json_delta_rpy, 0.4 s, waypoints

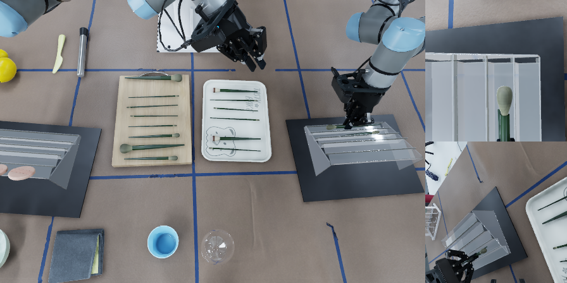R 401 155 267, 33 61 -72, -34 -63 -69, 27. L 483 469 83, 26 1 -97, -97 -3 -26, 9. Camera 847 -13 808, -40 8 -91, 6 100 6

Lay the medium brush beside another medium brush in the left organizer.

{"right": {"position": {"x": 33.7, "y": -74.1, "z": -92.9}, "rotation": {"roll": -10.7, "pitch": 13.1, "yaw": -16.3}}, "left": {"position": {"x": -0.5, "y": 0.0, "z": -0.9}, "grip": 0.00}}
